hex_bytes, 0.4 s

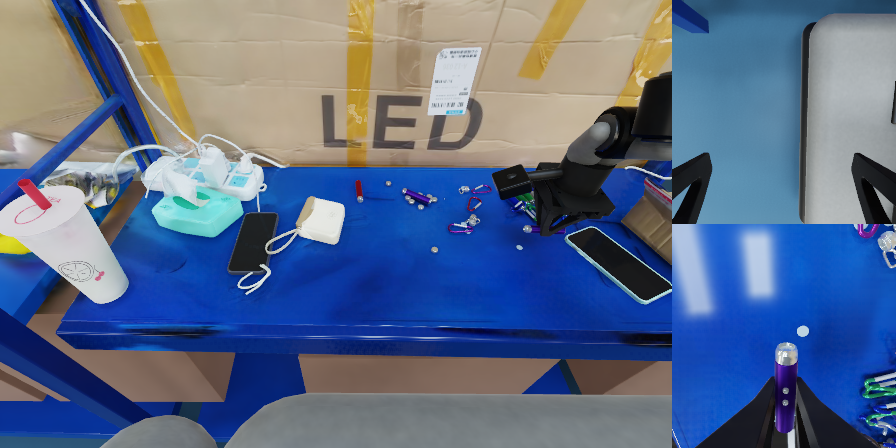R 333 389 370, 0 100 1, 5 -1 100, 12. L -228 834 11, 1 96 28, 100 -1 -1, 89. Base. Camera 459, -1 71 70, 100 1 0

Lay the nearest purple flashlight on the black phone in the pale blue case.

30792D85F7DE8057D3F0380080080080080080002B800800800
